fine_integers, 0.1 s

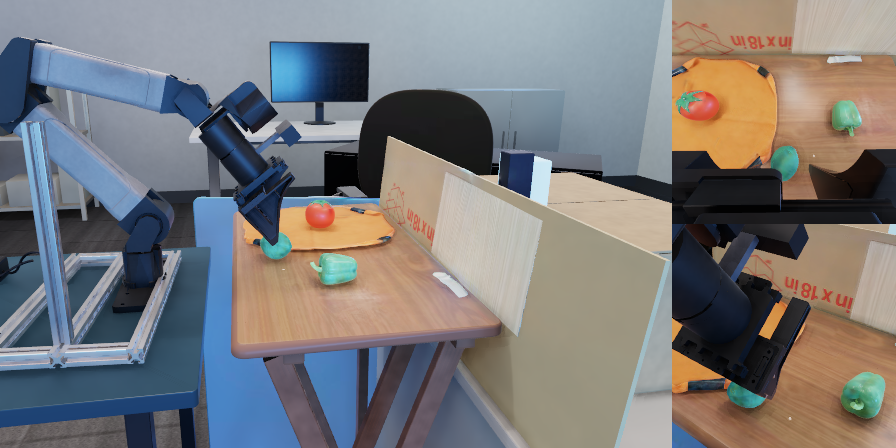R 207 -3 47, 62 0 -79, 0 -100 0, 74. Camera 151 -897 317, 18 94 -28, 98 -19 1
20704,-338,4744,29671,22,10264,7400

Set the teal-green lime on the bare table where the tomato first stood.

18597,-310,10093,29795,20,9953,7400
